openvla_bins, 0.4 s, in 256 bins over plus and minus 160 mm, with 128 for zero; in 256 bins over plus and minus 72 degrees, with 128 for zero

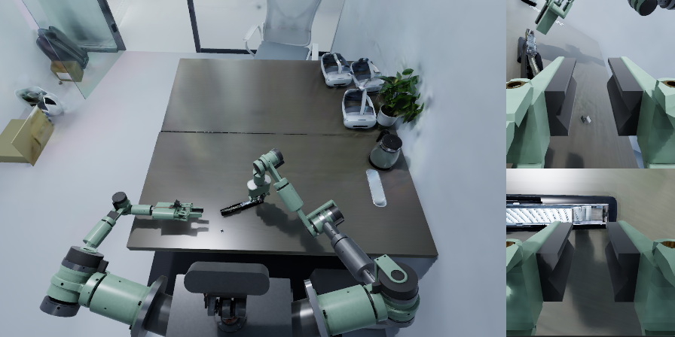R 28 142 1333, 2 44 90, 93 -34 15, 21. L -241 196 1254, 100 4 -1, -3 43 -90, 21. Camera 1249, 1 -56 -83

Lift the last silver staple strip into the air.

130 130 128 124 129 131 74 128 128 128 128 128 128 73
